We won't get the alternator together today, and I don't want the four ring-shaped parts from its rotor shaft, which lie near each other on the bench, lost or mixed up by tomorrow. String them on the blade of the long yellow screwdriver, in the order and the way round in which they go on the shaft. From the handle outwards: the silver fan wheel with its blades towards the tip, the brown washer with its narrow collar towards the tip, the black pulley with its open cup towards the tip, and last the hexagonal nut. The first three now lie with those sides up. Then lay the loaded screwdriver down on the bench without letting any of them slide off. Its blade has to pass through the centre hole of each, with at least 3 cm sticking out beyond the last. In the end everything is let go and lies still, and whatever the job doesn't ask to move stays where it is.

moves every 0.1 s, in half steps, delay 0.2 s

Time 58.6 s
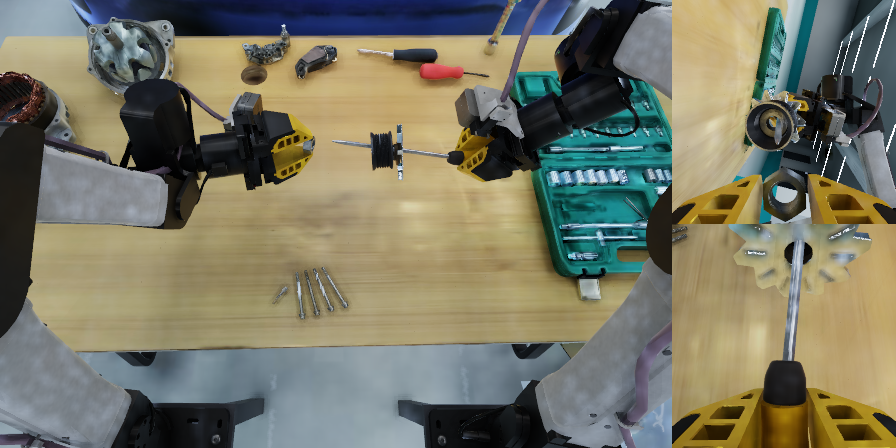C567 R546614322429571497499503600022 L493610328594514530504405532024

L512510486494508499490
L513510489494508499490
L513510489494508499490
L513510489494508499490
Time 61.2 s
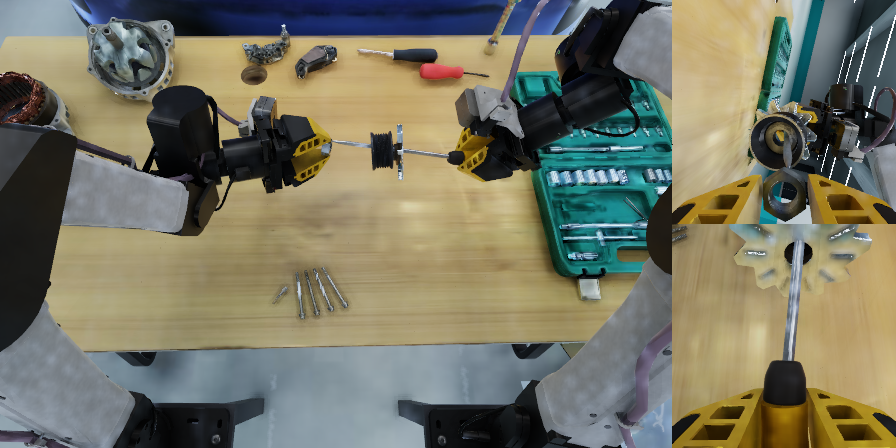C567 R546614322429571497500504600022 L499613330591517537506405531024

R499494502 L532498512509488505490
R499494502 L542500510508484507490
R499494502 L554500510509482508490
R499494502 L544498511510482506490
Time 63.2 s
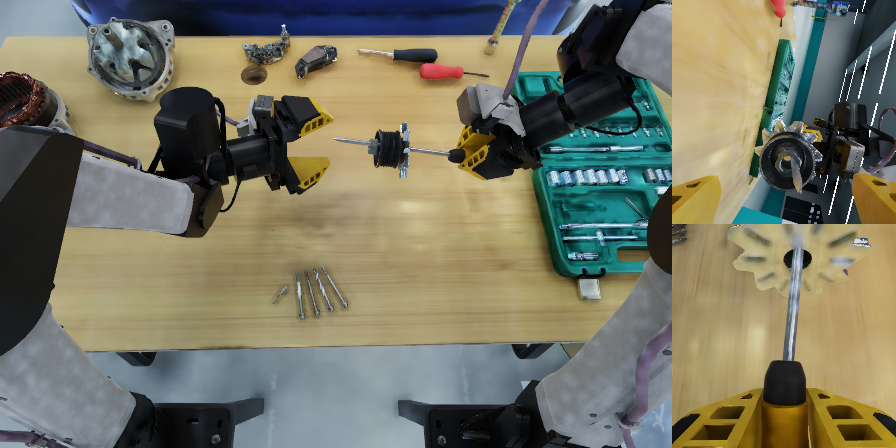C567 R546613322429570498500503600022 L496614333589519542505405532074

R501536498 L467494502
R499546490495500504490 L476496505
R499548486494500506490 L488494505
R498546487494500506490 L490494506
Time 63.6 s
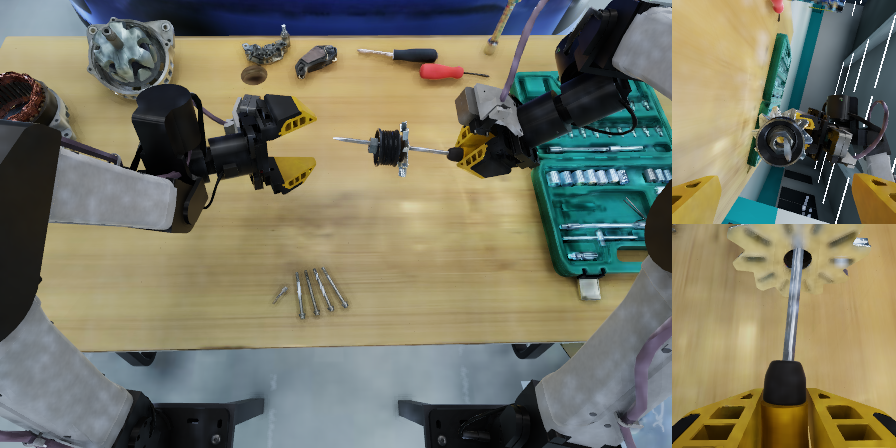C567 R546616323429571499499501600022 L493614332590518539504406533074

R498540487496500507490 L489496507
R498532487496500507490 L488494509
R498528487498500508490 L488494509
R499530490498500508490 L488494509
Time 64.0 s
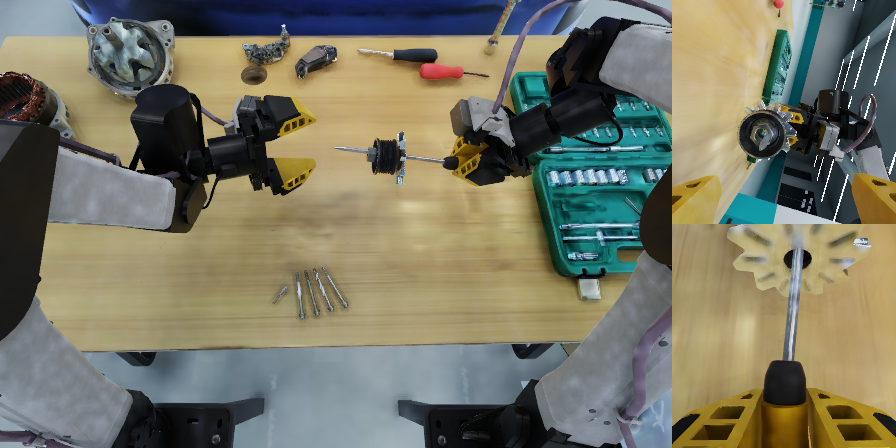C567 R546620323429570498499502600022 L493614331591518538504406534074

R497532489498500508490 L488494509
R497530489498500508490 L488494509
R498524487496500507490 L491494508
R498518487496498507490 L494496506
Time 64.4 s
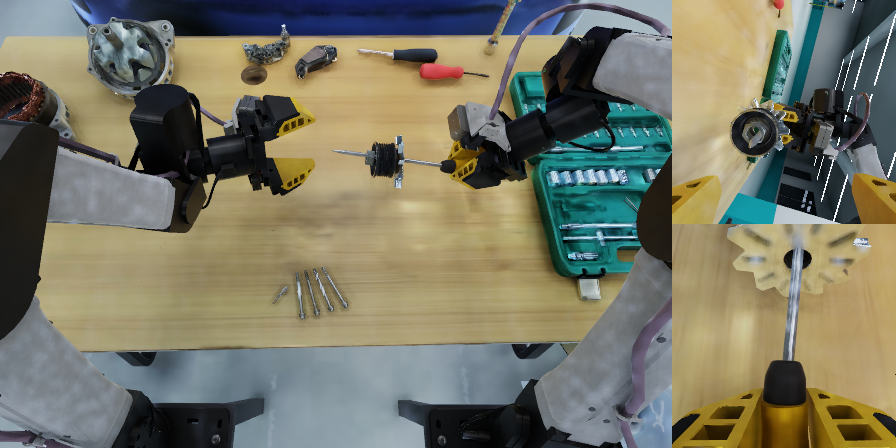C567 R545623323428569498499501600022 L492614331591518539504406534074

R498514487499498506490 L497496505
R497512489499500506490 L500496504
R500512488 L500496504
R500512488 L500496504
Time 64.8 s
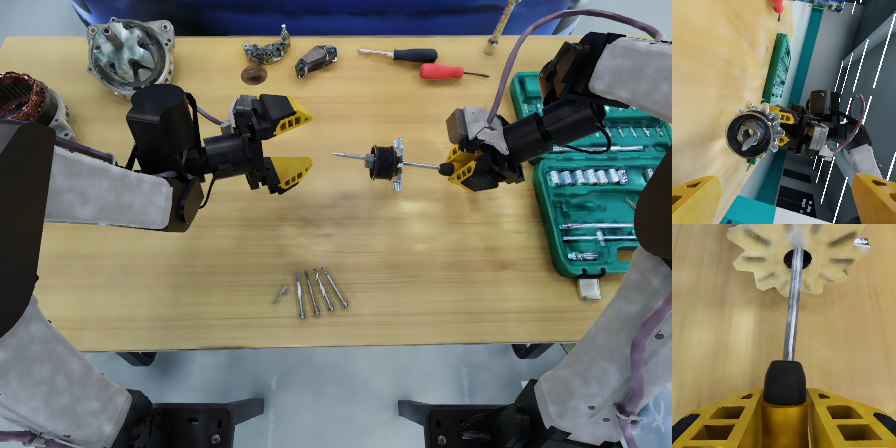C567 R545624323428569498499502600022 L492614332590518539504406534074

R500512488 L500496504
R499510490 L500496504
R499510490 L500496504
R501508491 L500496504
R501508494
R502508492
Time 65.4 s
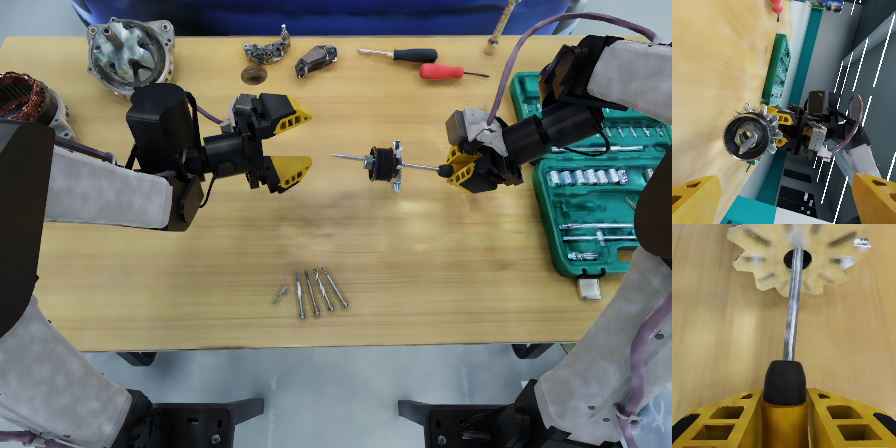C567 R545624323427569498499502600022 L492613332590517539504406533074

R502508492
R502508492
R501508494
R501506494
R501506494
R501506494
R501506494
R501506494
R503506495
R504504498
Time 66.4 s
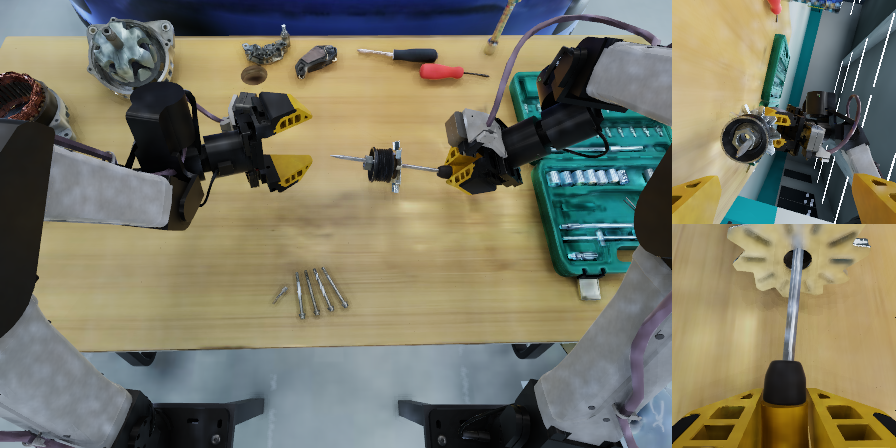C567 R545625322427568497499502600022 L492613332590517539504406533074

R504502500
R503502499
R503502499
R503502499
R503502499
R503502499
R503502499
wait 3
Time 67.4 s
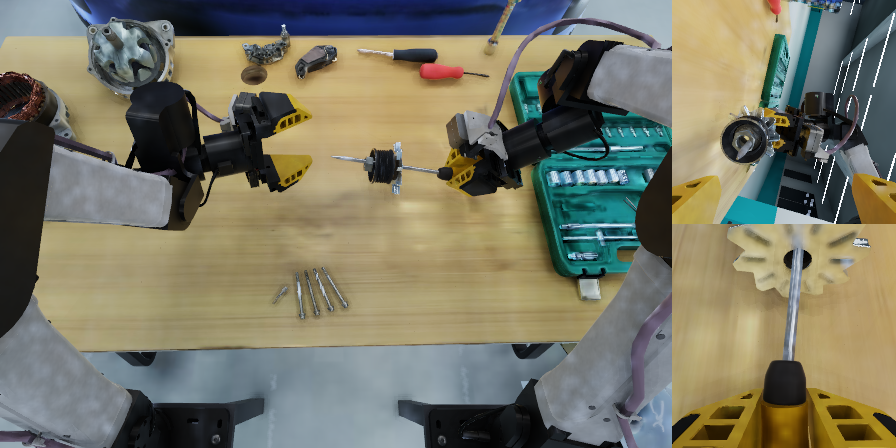C567 R545625322426567498499502600022 L492613332590517539504406533074

hold
R500510500
R500516500
R501522498
R501522498
R501520498
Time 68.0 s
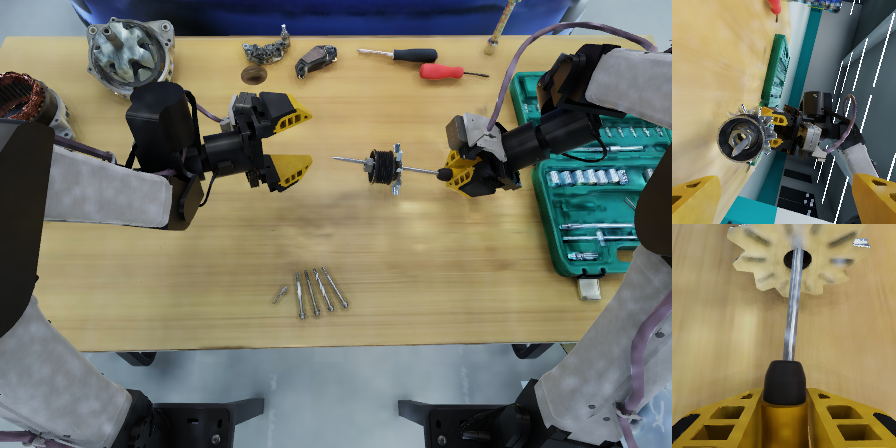C567 R545627322426567498499502600022 L492613332590517539504406533074

R501520498
R501512498
R501508498
R501504498498500499540
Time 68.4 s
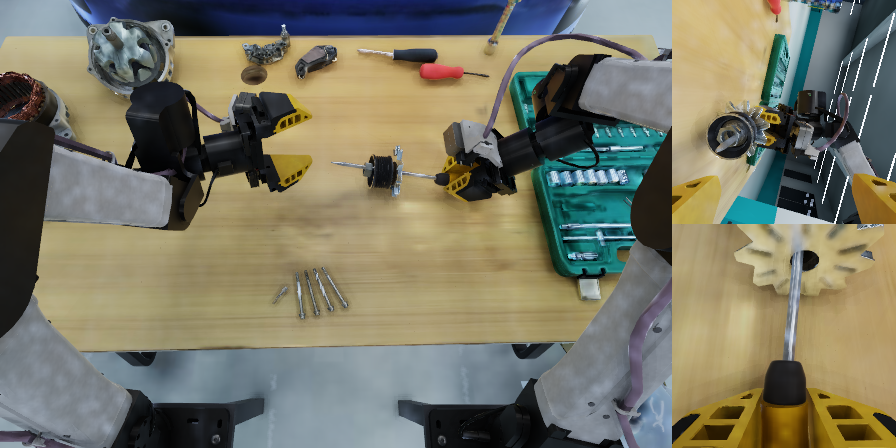C567 R545630322426567498499502600022 L492613332590517539504406533074

R501504498498500499540
R504506498498500496533
R513514494495498488505
R516518493496496484500
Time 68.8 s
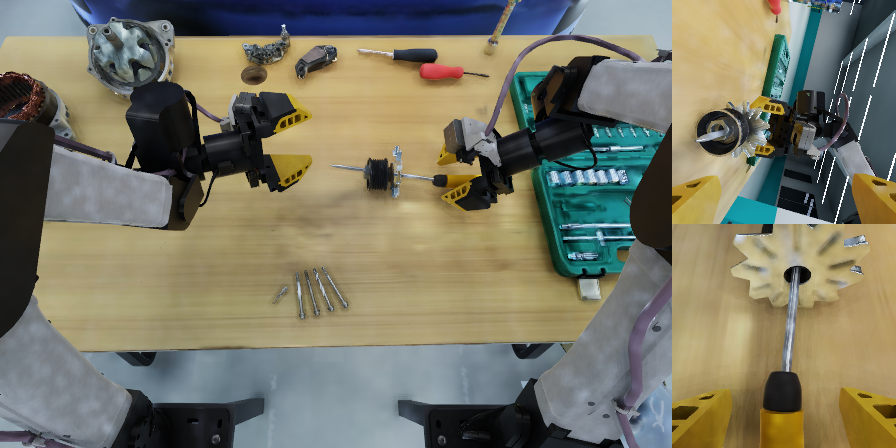C567 R543628323421562500500501600063 L492613332590517539504406533074

R518520492496496484500
R518522492494496483500
R518522492494496483500
R532494493495496481500
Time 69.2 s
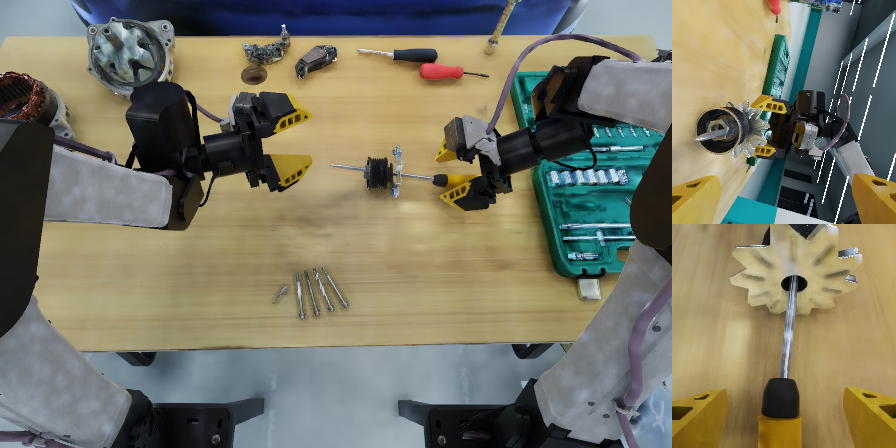C567 R543628323421561500500500600065 L492613332590517539504406533074

R543464493496496479500
R560436500502496476500
R569416507507496472500
R563422506510494471500
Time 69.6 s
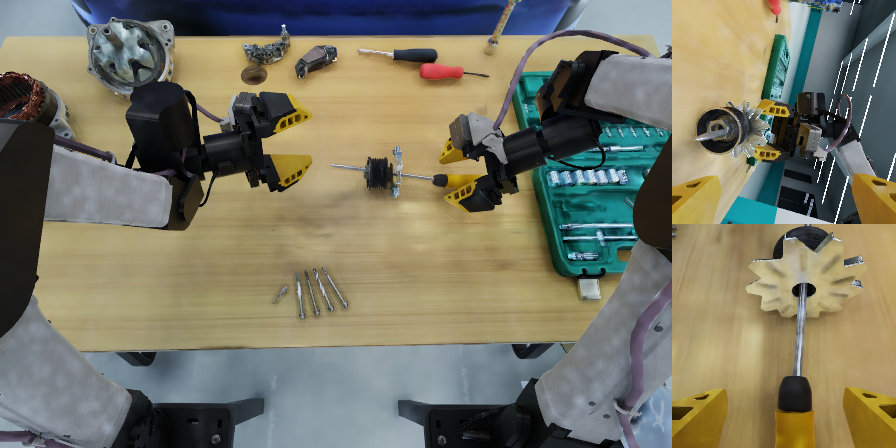C567 R545623321420559497501506600065 L492613332590517539504406533074

R556440507511492469500
R542472499508492470500
R533494494504492472500
R530500492502492473500
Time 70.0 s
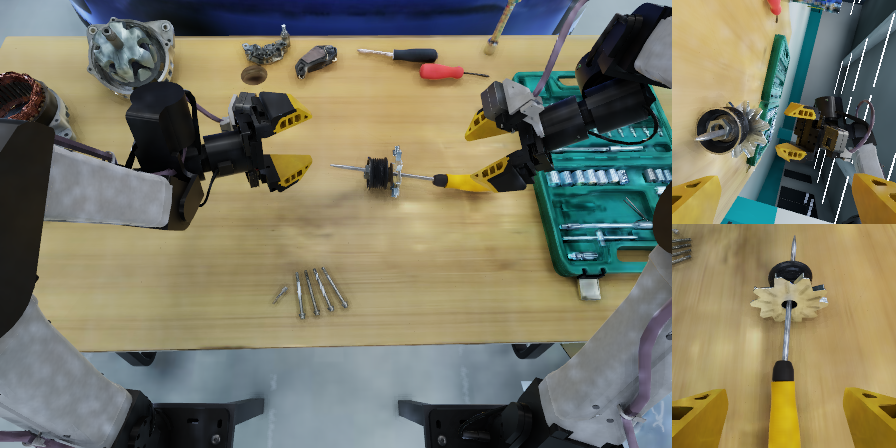C567 R550612323420560500503503600065 L492613332590517539504406533074

R527500493502492473500
R527500493502492473500
R529500494502494473500
R529500494502494473500
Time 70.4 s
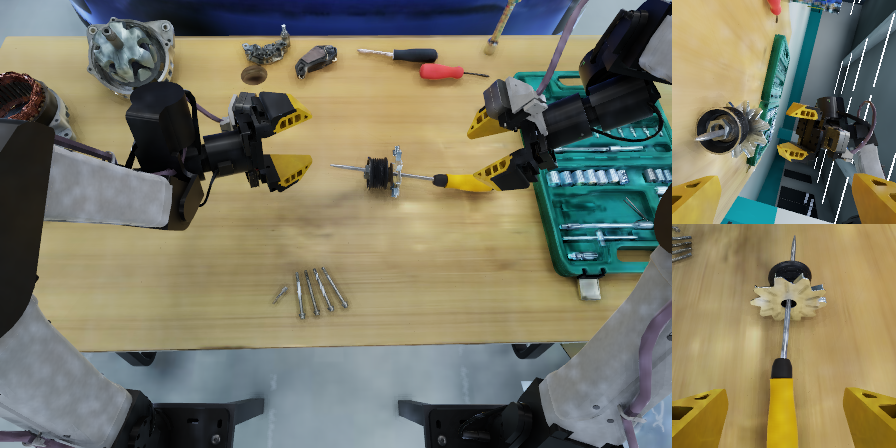C567 R550612323421561500502502600065 L492613332590517539504406533074

R529500494502494473500
R529500494502494473500
R527500493501494475500
R526500494500494477500
R522504494498496480500
R518510492497496482500
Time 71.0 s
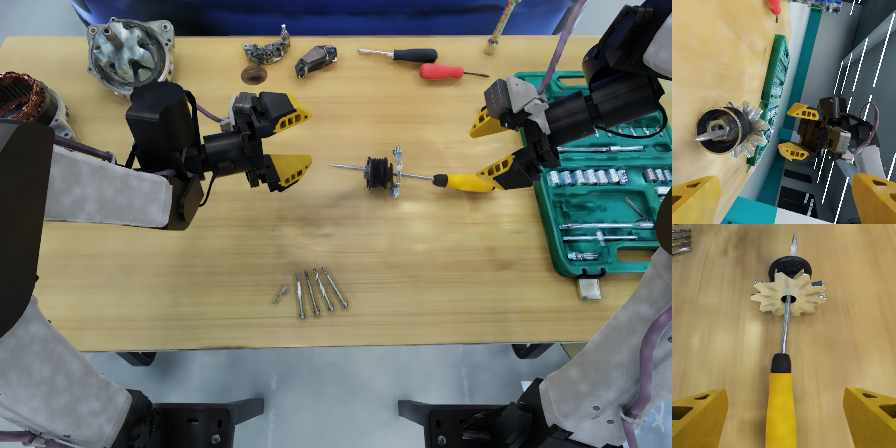C567 R551611323423563500501501600065 L492613332590517539504406533074

R518510492497496482500
R517510491497496485500
R517510491497496485500
R517510491497496485500
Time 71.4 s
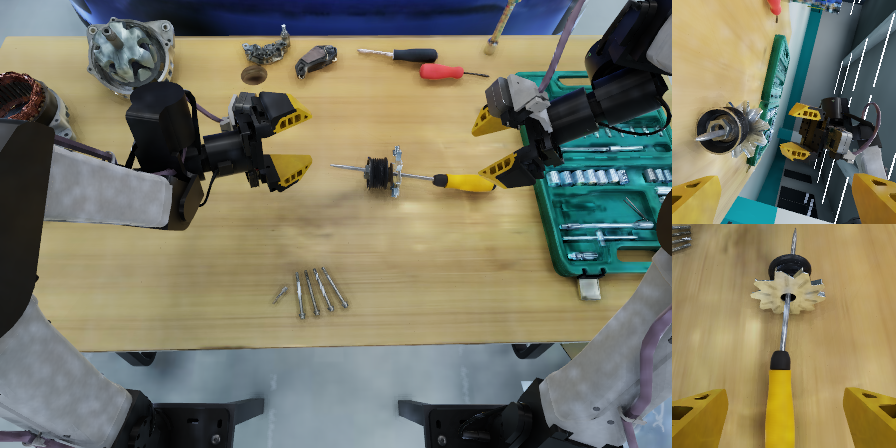C567 R552610323423564500501501600065 L492613332590517539504406533074

R516510493497496485500
R516510493497496485500
R517510491497496485500
R517510491497496485500
R516510493497496485500
R516510493497496485500
R517510491497496485500
R516510493497496485500
R517510491497496485500
R517510491497496485500
R517510491497496485500
R517510491497496485500
R516510493497496485500
R516508493497496485500
R512506495497498489500
R509504496499498490500
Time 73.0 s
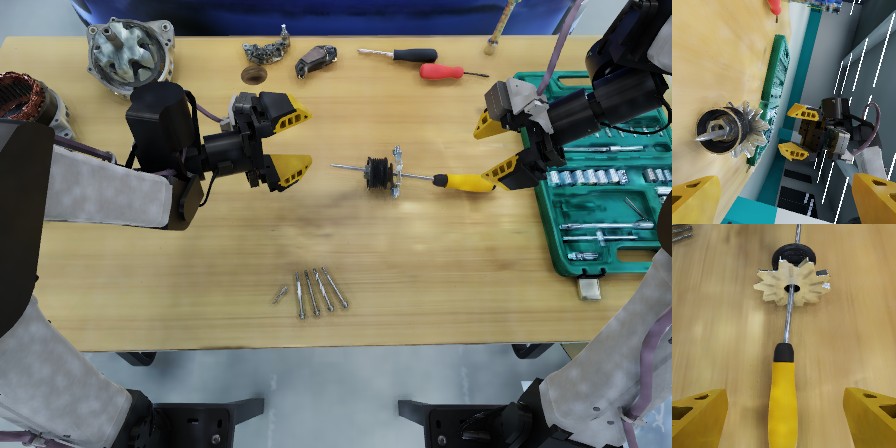C567 R553611322426567499500501600065 L492613332590517539504406533074

done
